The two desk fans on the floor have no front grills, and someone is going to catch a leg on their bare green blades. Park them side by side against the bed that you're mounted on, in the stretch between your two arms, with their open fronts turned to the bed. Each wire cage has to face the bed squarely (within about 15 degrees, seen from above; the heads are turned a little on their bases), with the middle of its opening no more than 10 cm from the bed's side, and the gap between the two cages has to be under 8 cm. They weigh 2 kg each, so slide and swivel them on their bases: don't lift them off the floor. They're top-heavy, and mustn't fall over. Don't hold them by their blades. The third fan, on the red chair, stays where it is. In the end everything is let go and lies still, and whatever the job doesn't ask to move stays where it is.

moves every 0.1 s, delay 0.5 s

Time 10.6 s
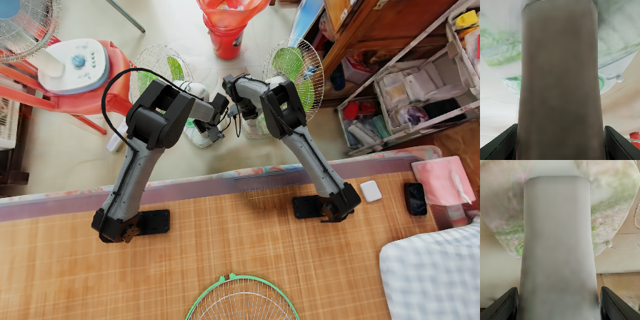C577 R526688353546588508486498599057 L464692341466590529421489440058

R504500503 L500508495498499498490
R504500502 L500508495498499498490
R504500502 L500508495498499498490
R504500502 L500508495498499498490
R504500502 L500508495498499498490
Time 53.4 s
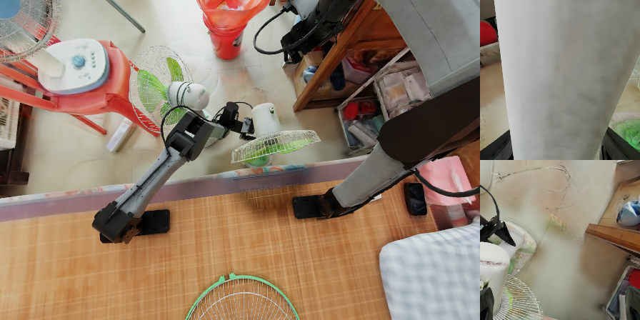C577 R547593351497596529580485557092 L536689327596513475472524407055

L497502498
L498503500
L498503500
L498503500
L499502501
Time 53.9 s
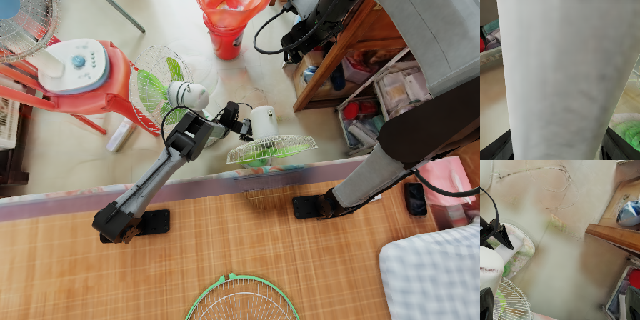C577 R547593351497596529580485557092 L536688324594511468466525409055

L499502501
L499502501
L499502501
hold
hold
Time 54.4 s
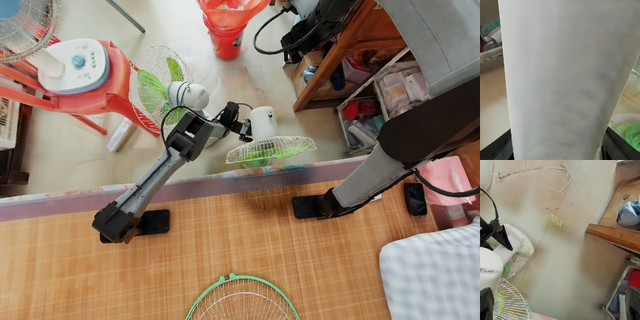C577 R547593351497596529580485557092 L535689323594511467465525410054

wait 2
L500505501501499499490
L500508501502499499490
L500507501
L500507501
L500507501502499498539
L500507501502499498539
L500509501501498500532
L497528499493493508500
L495538496489491512500
L495537497489491512500
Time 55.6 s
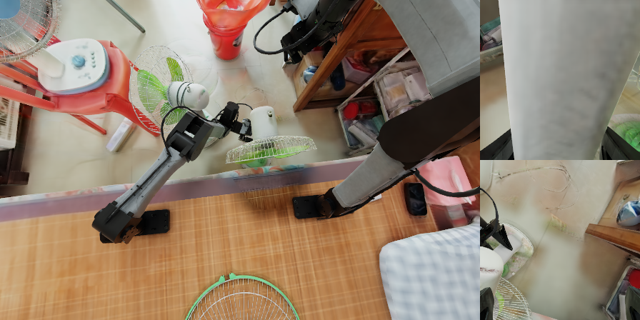C577 R547593351497596529580485557092 L535688323594510466465525410057

L496532499490491511500
L499521503493492509500
L502510506497494506500
L503502508500496503500
L503499506501497501500
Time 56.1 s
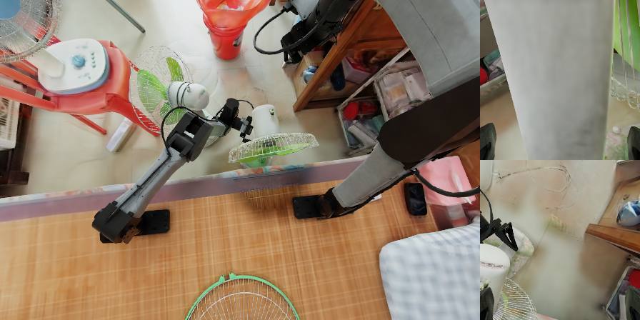C577 R547593351497596529580485557092 L536683323592504461462537415092

L499497507503497502500
L496497507505497503500
L489498509507495506500
L487492517511494508500
L484488521515493511500
